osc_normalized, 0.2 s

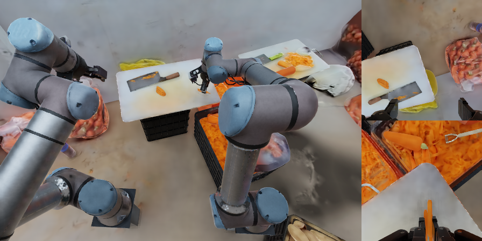R 604 -95 485, 6 3 -100, -95 31 -4, 12. L 381 365 778, 47 1 -89, 1 100 2, 88. Camera -134 13 1310, 54 2 -84, 4 -100 1

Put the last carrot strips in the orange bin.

[0.000, 0.000, -0.002, 0.000, 0.000, 0.000, 1.00, 0.000, 0.000, 0.000, 0.000, 0.000, 0.000, -1.00]
